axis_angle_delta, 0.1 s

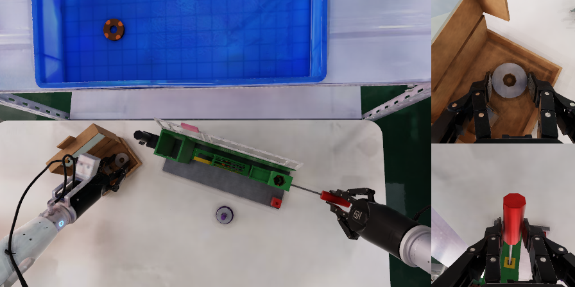R 420 -208 93, 26 35 -90, -95 26 -18, 22. L 494 388 19, 56 -19 -81, -31 -95 0, 43. Camera 470 4 870, 10 11 -99, 5 -99 -11

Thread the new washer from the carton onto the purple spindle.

right position: 0.0 0.1 0.0; rotation: 0.22 -0.48 0.85 0.1; gripper: 0.0
left position: -0.1 0.1 0.3; rotation: 0.21 0.98 0.00 0.1; gripper: 0.0
